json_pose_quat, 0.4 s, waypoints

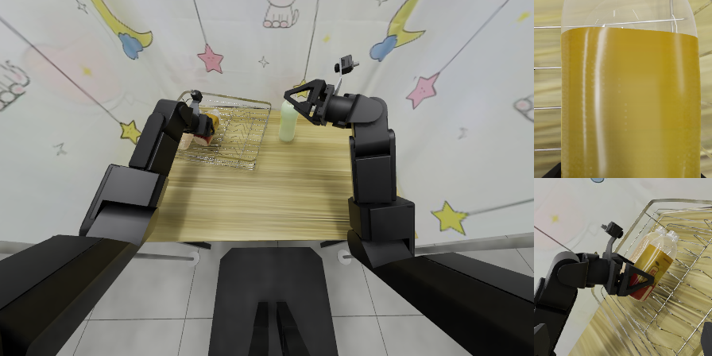R 576 -47 273, 51 85 -13, 55 -44 -72, 81. L 678 265 85, 48 -13 -87, -24 -97 2, 57. Base. Camera 217 26 508, 50 0 -87, -1 -100 0
{"right": {"position": [0.576, -0.047, 0.273], "rotation": [0.524, -0.747, -0.085, -0.400], "gripper": 0.081}, "left": {"position": [0.678, 0.265, 0.085], "rotation": [0.038, 0.959, -0.112, 0.256], "gripper": 0.057}, "base": [0.000, 0.000, 0.000]}

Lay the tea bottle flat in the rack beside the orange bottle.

{"right": {"gripper": 0.082}, "left": {"position": [0.680, 0.268, 0.075], "gripper": 0.052}, "base": [0.000, 0.000, -0.001]}
